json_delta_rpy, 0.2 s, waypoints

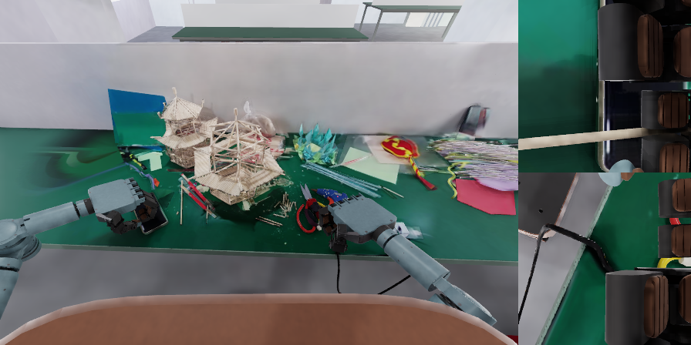R 343 -202 79, -19 4 -98, -98 6 19, 24, tips -73 -78 104, -74 -110 110, -51 -122 109, -14 -82 62, 5 -92 53. L 421 350 41, -12 7 -99, 87 -48 -13, 6, tips -72 87 95, -66 98 98, -44 110 99, -12 82 61, 8 91 52. Base. Camera 57 -2 601, 72 -1 -70, -1 -100 0

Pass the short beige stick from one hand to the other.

{"right": {"position": {"x": 0.0, "y": 0.2, "z": 0.0}, "rotation": {"roll": 0.1, "pitch": 0.0, "yaw": 0.0}, "thumb": {"thumb_x": 0.1, "thumb_y": 0.3, "thumb_z": 0.3}, "index": {"index_x": -0.2, "index_y": -0.4, "index_z": 0.2}, "middle": {"middle_x": -0.2, "middle_y": -0.4, "middle_z": 0.2}, "ring": {"ring_x": 0.0, "ring_y": 0.1, "ring_z": -0.1}, "little": {"little_x": 0.0, "little_y": 0.1, "little_z": -0.3}}, "left": {"position": {"x": -1.4, "y": -0.1, "z": -1.2}, "rotation": {"roll": 0.0, "pitch": -0.1, "yaw": -0.2}, "thumb": {"thumb_x": -0.2, "thumb_y": 0.1, "thumb_z": 0.0}, "index": {"index_x": 0.1, "index_y": -0.2, "index_z": -0.1}, "middle": {"middle_x": -0.1, "middle_y": 0.3, "middle_z": 0.2}, "ring": {"ring_x": 0.0, "ring_y": 0.1, "ring_z": 0.3}, "little": {"little_x": 0.0, "little_y": 0.1, "little_z": 0.4}}}
